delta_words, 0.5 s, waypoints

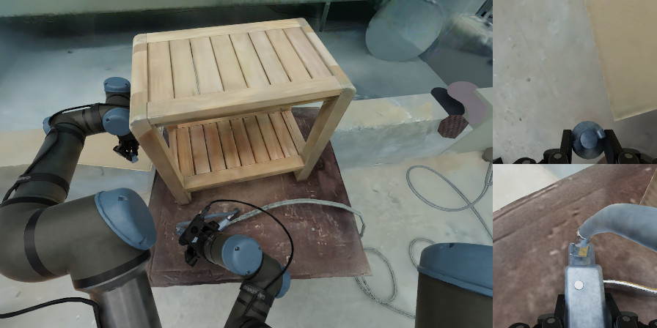R -154 733 158, -53 79 29, 50 2 86, 35. L -451 759 493, -21 96 -20, 33 26 91, 32. Camera 753, 2 86 52, 100 -2 0

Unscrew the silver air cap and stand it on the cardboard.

R right 14 up 19 near 8 tipaway 0 open 13 L left 67 down 57 away 123 tipaway 20 cw 21 tipleft 9 close 31
